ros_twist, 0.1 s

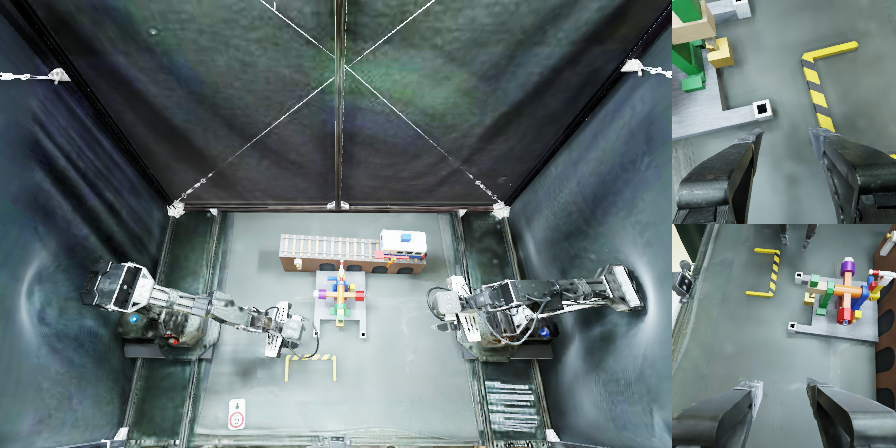R -27 -237 284, -6 59 -81, 99 12 1, 33. L -39 108 83, -9 -65 -76, -98 18 -4, 34. Camera -228 7 1228, 44 0 -90, 0 -100 0

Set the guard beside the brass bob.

right_twist: {linear: {x: 0.000, y: 0.000, z: 0.000}, angular: {x: 0.00, y: 0.00, z: 0.00}}
right_gripper: {position: 0.034}
left_twist: {linear: {x: -0.073, y: 0.033, z: -0.012}, angular: {x: -0.17, y: 0.18, z: 0.02}}
left_gripper: {position: 0.035}
